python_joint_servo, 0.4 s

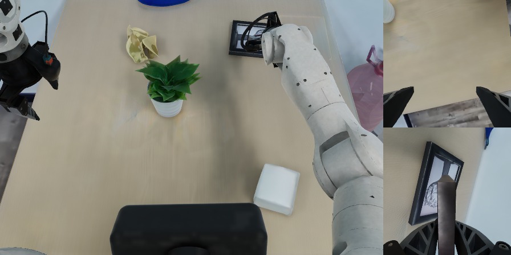R joints -29 -70 43 -48 -53 12 43, 739 -231 148, 77 -7 -64, 64 17 75, 14. L joints 122 37 -123 -95 -30 8 -81, 407 317 291, 1 -1 -100, -97 26 -1, 79. Camera -6 -6 847, 53 2 -85, 1 -100 -1
right.servo_j([-0.500, -1.219, 0.749, -0.835, -0.917, 0.215, 0.754])
right.gripper.move(0.014)
left.servo_j([2.137, 0.651, -2.143, -1.652, -0.530, 0.141, -1.410])
left.gripper.move(0.079)

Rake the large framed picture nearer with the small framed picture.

right.servo_j([-0.464, -1.254, 0.744, -0.747, -0.948, 0.241, 0.778])
right.gripper.move(0.000)
